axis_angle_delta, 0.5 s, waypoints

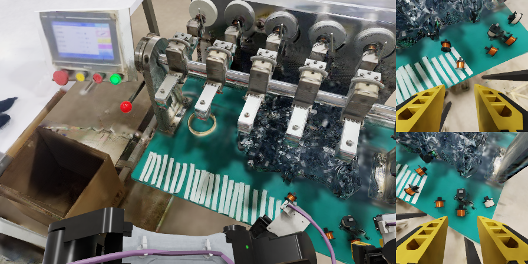R 172 -211 78, 62 15 -77, 27 -96 3, 44. L 166 -22 62, 51 -36 -78, -57 -82 0, 43. Camera -1 81 754, 50 18 -85, 19 -98 -9

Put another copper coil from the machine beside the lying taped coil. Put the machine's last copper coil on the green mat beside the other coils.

right position: -0.2 0.4 0.4; rotation: 0.75 0.26 0.61 1.3; gripper: 4.4
left position: -0.1 0.5 0.1; rotation: 0.80 0.12 0.59 0.5; gripper: 4.4
